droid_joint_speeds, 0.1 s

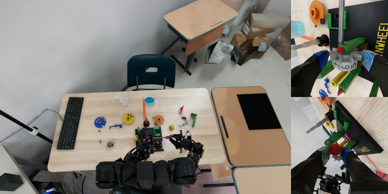R joints -1 10 33 65 76 -10 -80, 258 -167 91, 52 72 -46, -62 -4 -78, 18. L joints -9 -12 62 94 28 -19 57, 245 -35 91, 58 -23 -78, -81 -4 -59, 56. Camera -87 -10 1242, 50 0 -87, -3 -100 -2

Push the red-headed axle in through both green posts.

[-0.01, -0.04, -0.01, 0.06, -0.02, -0.03, 0.01, 0.96, 0.00, 0.00, 0.00, 0.00, 0.00, 0.00, 0.00, 0.54]
